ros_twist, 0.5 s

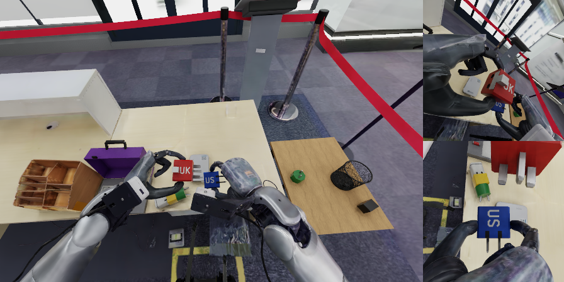R 396 -30 207, 26 54 -80, 94 4 33, 44, tips 72 91 130, 62 146 131, 38 110 68, 21 117 74, -1 120 70. L 392 50 284, 4 -96 -28, -95 6 -32, 47, tips 54 -90 137, 45 -156 139, 17 -116 74, -1 -125 83, -22 -128 77. Camera 227 -33 638, 58 1 -82, -3 -100 -3

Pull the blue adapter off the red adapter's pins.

right_twist: {linear: {x: 0.000, y: 0.032, z: -0.144}, angular: {x: -0.02, y: 0.35, z: -0.11}}
right_gripper: {position: 0.030}
right_thumb: {thumb_x: 0.000, thumb_y: 0.000, thumb_z: 0.000}
right_index: {index_x: 0.000, index_y: 0.000, index_z: 0.000}
right_middle: {middle_x: 0.000, middle_y: 0.000, middle_z: 0.000}
right_ring: {ring_x: 0.000, ring_y: 0.000, ring_z: 0.000}
right_little: {little_x: 0.000, little_y: 0.000, little_z: 0.000}
left_twist: {linear: {x: 0.010, y: -0.005, z: -0.004}, angular: {x: 0.10, y: 0.31, z: -0.25}}
left_gripper: {position: 0.034}
left_thumb: {thumb_x: 0.000, thumb_y: 0.000, thumb_z: 0.000}
left_index: {index_x: 0.000, index_y: 0.000, index_z: 0.000}
left_middle: {middle_x: 0.000, middle_y: 0.000, middle_z: 0.000}
left_ring: {ring_x: 0.000, ring_y: 0.000, ring_z: 0.000}
left_little: {little_x: 0.000, little_y: 0.000, little_z: 0.000}
